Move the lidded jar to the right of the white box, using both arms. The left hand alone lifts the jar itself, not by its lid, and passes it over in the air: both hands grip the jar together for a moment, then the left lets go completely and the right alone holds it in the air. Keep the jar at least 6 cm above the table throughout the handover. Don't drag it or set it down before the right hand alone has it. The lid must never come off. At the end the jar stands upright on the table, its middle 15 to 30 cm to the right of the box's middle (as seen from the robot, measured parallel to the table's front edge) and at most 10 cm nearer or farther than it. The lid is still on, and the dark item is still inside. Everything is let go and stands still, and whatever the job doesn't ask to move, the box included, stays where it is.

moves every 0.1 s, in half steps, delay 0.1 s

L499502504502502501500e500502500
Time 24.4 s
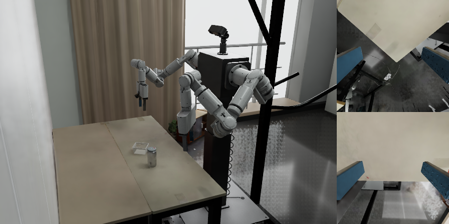C520 R449685770499600498462502592094e478646815 L523664576508600505535493593094e565627556

R496496492 L495508513506506500500e501508503
R496496492 L489518528514512503500e502518507
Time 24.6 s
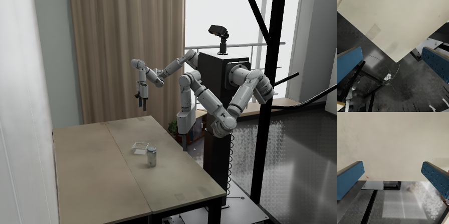C520 R449685771499600498462502592094e479646815 L522665577508599506537491593094e565628556

R498498495 L485526541521516506500e507530511
R497498497 L480534554527520508500e507536515
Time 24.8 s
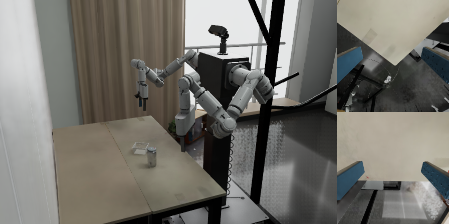C520 R449685771499600498462501592094e479646815 L521667580507599512541487590094e565630557

R497498497 L475538567530524511500e509544521
L471540577536524513500e512550524
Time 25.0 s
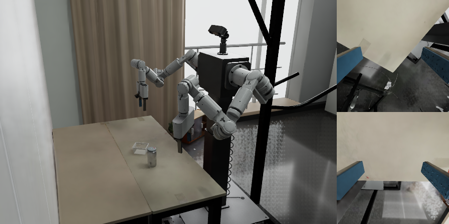C520 R449685771499600498462501592094e478646815 L517673589504597525551477583094e566636560

L469540582539524517500e515554527
L466538585541524522500e520558531
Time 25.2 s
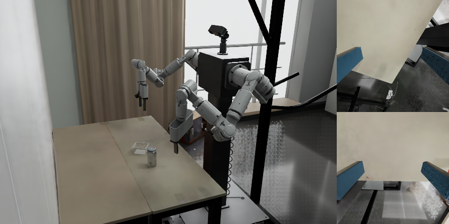C520 R448685771499600498462502592094e478646815 L514676596501594535558471576094e567640562

L464536585541522526500e525562535
L462534580540516530500e530562539
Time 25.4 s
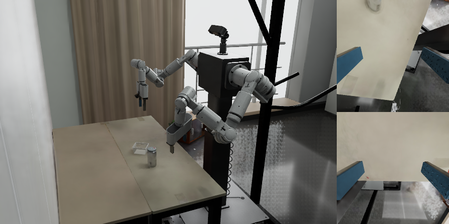C520 R448685770499600498462502592094e478646815 L509681608495585553570465562094e570648567

L459530574539512534500e533562542
L460528566536508535500e537560544
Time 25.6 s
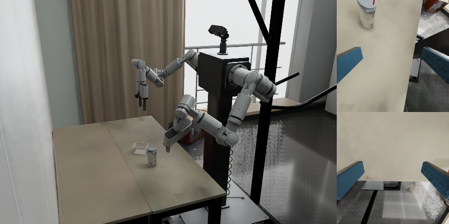C520 R448684770499600498462502592094e478646815 L504685617488575565578466553094e573655571

L459530557533502536500e540558547
L459530542529496537500e542554548
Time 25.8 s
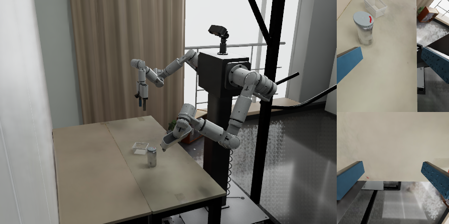C520 R448684770499600498462502592094e478646815 L500687622481566572582470549094e576660575

L463532531525492535500e543548546
L467534520520488533500e543542546
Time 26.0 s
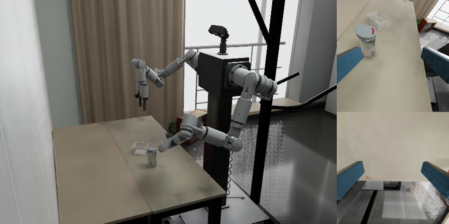C520 R448684770499600498462502592094e478646815 L496691626471555578585477548094e581666580

L472536507515486529500e541538545
L477538498512484526500e540532543
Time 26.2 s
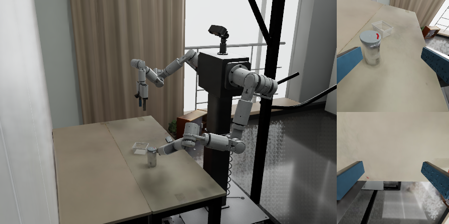C520 R448684770499600498462502592094e478646815 L492695628461545580585484550094e586670586

L481538493506482524500e538528540
L488538487503484520500e536522535
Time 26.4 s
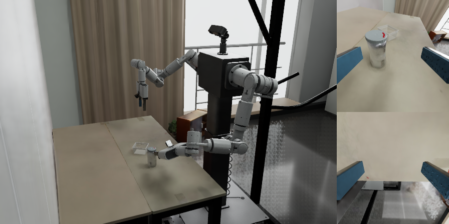C520 R448684770499600498462502592094e478646815 L489699628452538579583491555094e590674590

L493536485501486515500e530516528
L497530486500486511500e526512522
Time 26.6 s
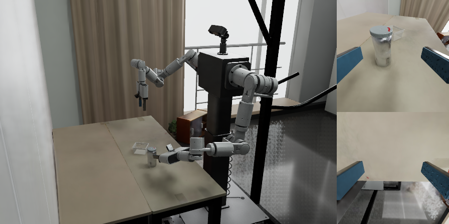C520 R448684770499600498462502592094e478646815 L488705626443533575579497561094e595676595

L498522489499490508500e519508518
L500510494e507504509
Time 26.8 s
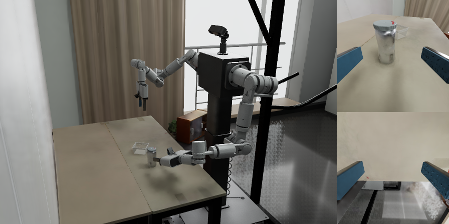C520 R448684770499600498462502592094e478646815 L488708625439532573576499565094e597677597

L501500496e502500501
L501498496
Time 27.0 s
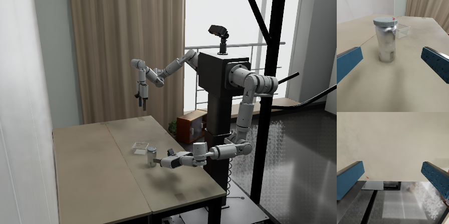C520 R448684770499600498462502592094e478646815 L488708625439532572576499565094e597678597

L501496496
L501496498
L501496498
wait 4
L492506505
L483512511
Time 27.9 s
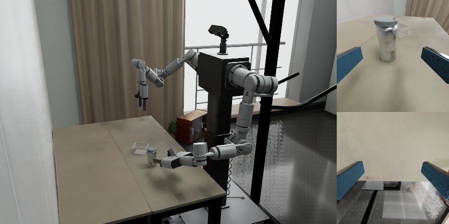C520 R448684770499600498462502592094e478646815 L487708625438531572576500565094e597678597

L480514514
L480514514
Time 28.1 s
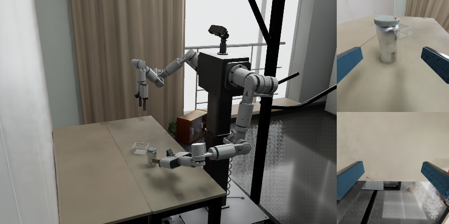C520 R448684770499600498462502592094e478646815 L485710627438531572576500565094e595677598

L486510510
L486510510
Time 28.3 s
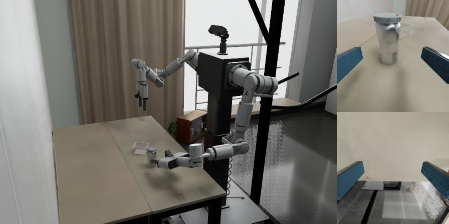C520 R448684770499600498462502592094e478646815 L484711627438531572576500565094e593677598

L481512512
L481512512
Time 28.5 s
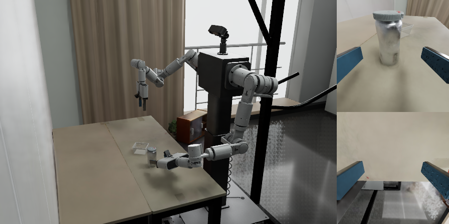C520 R448684770499600498462502592094e478646815 L482712629438531572576500565094e592677599

L481512512
L486510510
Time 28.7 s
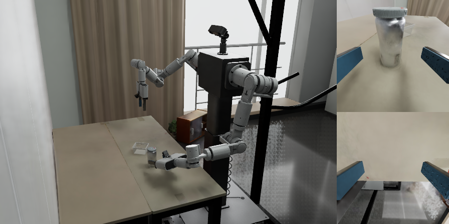C520 R448684770499600498462502592094e478646815 L480714630438531572576500565094e590676599

L487508512
L485512518
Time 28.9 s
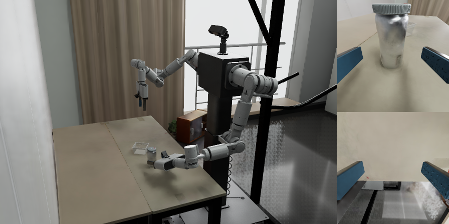C520 R448684770499600498462502592094e478646815 L478715631438531572576500565094e588676600

L484512520
L485512518
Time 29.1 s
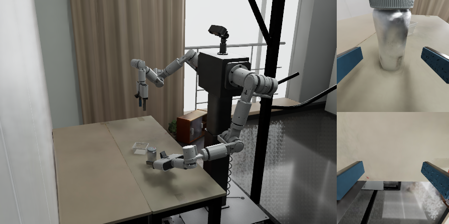C520 R448684770499600498462502592094e478646815 L476716633438531572576500565094e586675601

L483512517
L485512518
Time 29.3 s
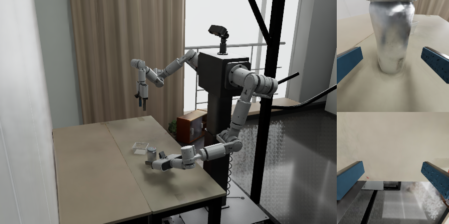C520 R448684770499600498462502592094e478646815 L475717635438531572576500565094e585675602

L485510518
L488510515
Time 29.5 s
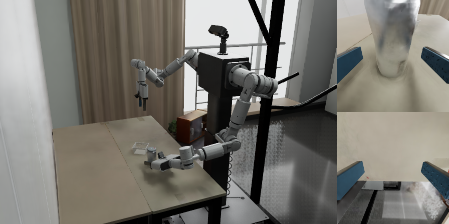C520 R448684770499600498462502592094e478646815 L473719637438531572576500565094e583674602

L489508513
L493504508
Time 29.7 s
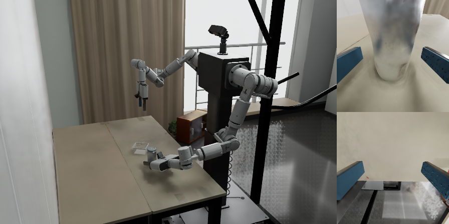C520 R448684770499600498462502592094e478646815 L472720639438531572576500565094e582674603

L497500501502500501460
L500500500502500501460
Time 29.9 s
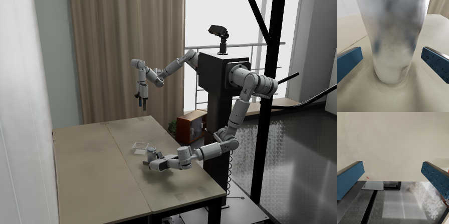C520 R448684770499600498462502592094e478646815 L471720639439531572576500565089e581674603

L500500500500498500460
L500500500500500500460
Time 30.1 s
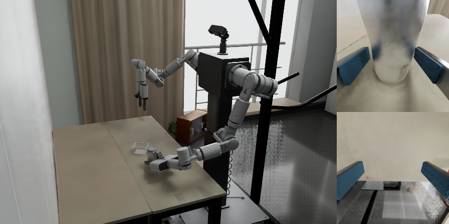C520 R448684770499600498462502592094e478646815 L471720639438531572576500565057e581674603

L502502501500500500460
L500500500500500500460
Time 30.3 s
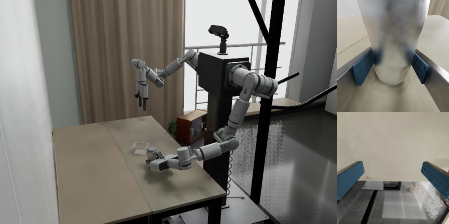C520 R448684770499600498462502592094e478646815 L471720639438530572576500565050e581674603

L500500500500500500460
L500500500500500500460
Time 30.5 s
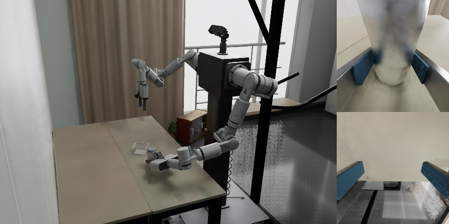C520 R448684770499600498462502592094e478646815 L471720639438530572576500565050e581674603

L500488500
L500474500
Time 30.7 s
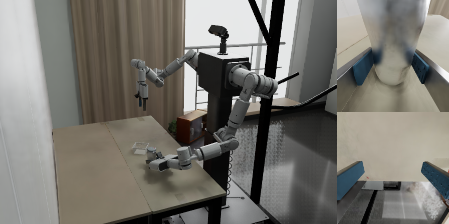C520 R448684770499600498462502592094e478646815 L471719639438531572576500565050e581674603

L502474501
L502474501
